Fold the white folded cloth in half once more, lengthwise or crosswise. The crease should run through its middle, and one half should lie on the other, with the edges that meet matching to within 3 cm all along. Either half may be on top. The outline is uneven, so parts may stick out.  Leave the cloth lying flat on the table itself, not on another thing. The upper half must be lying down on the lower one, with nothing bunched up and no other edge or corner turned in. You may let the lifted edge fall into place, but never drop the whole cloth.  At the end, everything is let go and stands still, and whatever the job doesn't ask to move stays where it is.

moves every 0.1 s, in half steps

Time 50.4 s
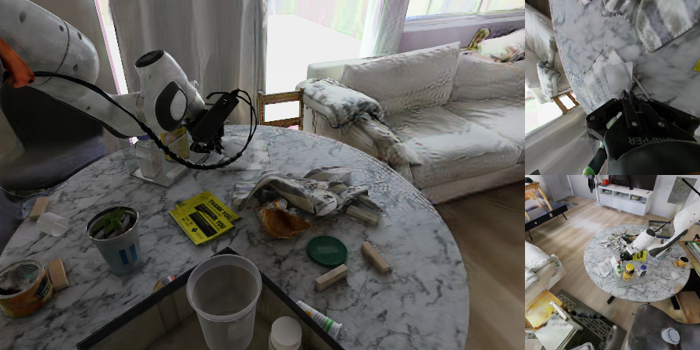C535 R463631463534587535446549431010e394530344

R457506418488498507490
R458512419488498507490
R461514427488498507490
R463514436489498506490
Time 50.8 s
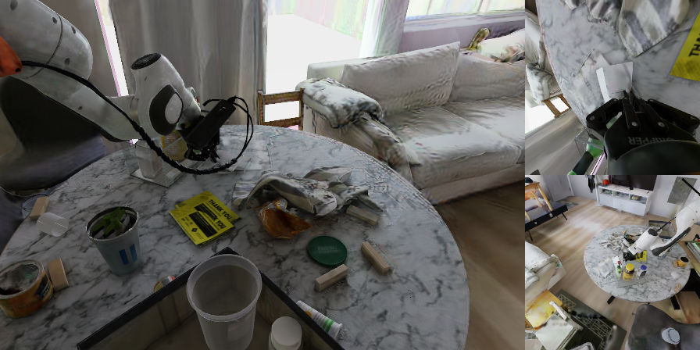C535 R460634455532590530445544429010e394525343

R468508449491498504490
R469504458492498503490
R473498467494498502490
R477494472
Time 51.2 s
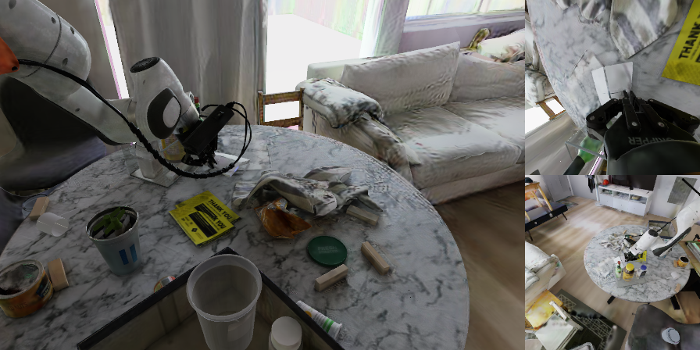C535 R459636452531591528444541428010e394524342

R478490474
R478490477
R478490477
R478490477
R479490478
R479490478
R479494478
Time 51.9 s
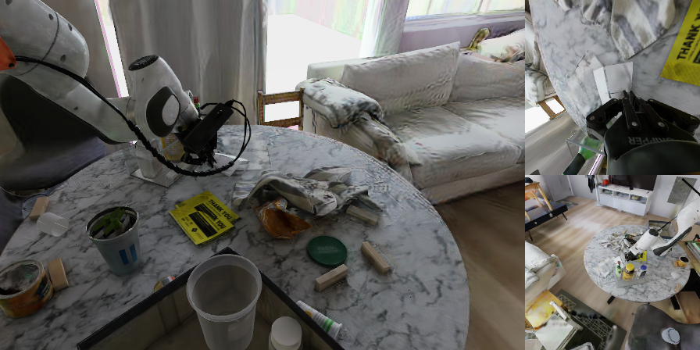C535 R459635452531591528445542428010e393523342

R479500478
R479504478
R480506480
R480504480
